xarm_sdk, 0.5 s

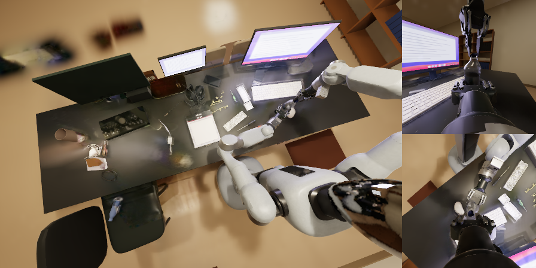R 452 -348 222, 0 -1 -100, 60 80 -1, 29. L 461 -354 123, 49 -87 -11, -87 -49 2, 51. Camera 251 395 1112, 19 -6 -98, -30 -96 0
right.set_servo_cartesian([452.0, -347.6, 222.1, -179.5, 0.2, 143.0])
right.set_gripper_position(242)
left.set_servo_cartesian([460.9, -354.2, 122.9, 168.3, -83.8, -48.7])
left.set_gripper_position(427)

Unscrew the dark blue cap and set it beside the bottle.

right.set_servo_cartesian([452.4, -346.5, 230.9, -180.2, 0.2, 161.3])
right.set_gripper_position(0)
left.set_servo_cartesian([461.0, -354.3, 123.9, 168.3, -83.9, -48.7])
left.set_gripper_position(90)
